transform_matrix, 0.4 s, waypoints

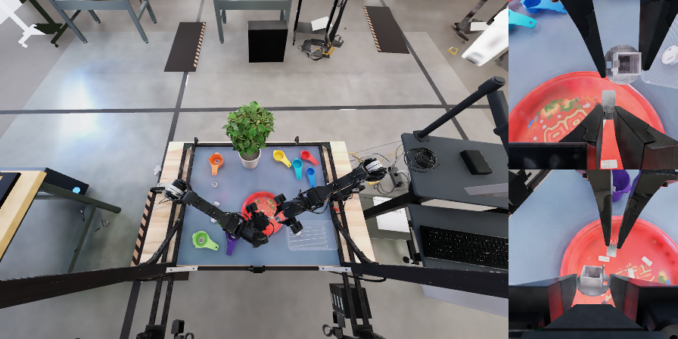R -147 -97 140, -20 55 -81, 87 48 11, 32. L -151 -43 143, 34 -70 -63, -94 -31 -16, 8. Camera -301 19 1035, 43 0 -90, 0 -100 0
right matrix: -0.448 0.871 -0.202 -0.147 0.682 0.479 0.552 -0.097 0.578 0.110 -0.809 0.140; gripper: 0.032
left matrix: 0.086 -0.936 0.342 -0.151 -0.644 -0.314 -0.697 -0.043 0.760 -0.160 -0.630 0.143; gripper: 0.008

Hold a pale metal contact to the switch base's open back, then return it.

right matrix: -0.799 0.590 -0.119 -0.172 0.525 0.780 0.340 -0.161 0.293 0.209 -0.933 0.134; gripper: 0.000
left matrix: -0.078 -0.990 0.120 -0.134 -0.862 0.007 -0.506 -0.004 0.500 -0.143 -0.854 0.089; gripper: 0.000
